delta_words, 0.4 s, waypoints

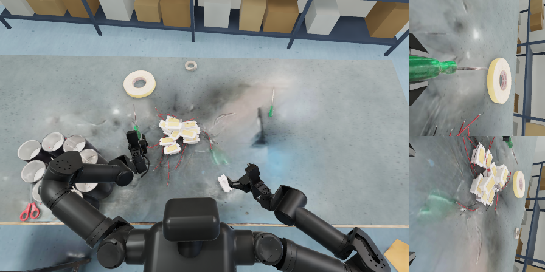R 160 993 298, -45 54 71, 84 0 54, 107. L -337 1056 493, -24 50 83, 97 4 26, 31. Camera 1132, 1 90 43, 100 -1 0

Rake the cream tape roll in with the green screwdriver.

R right 0 close 1 L left 28 up 68 away 60 tipnear 15 cw 11 tipleft 18 close 31
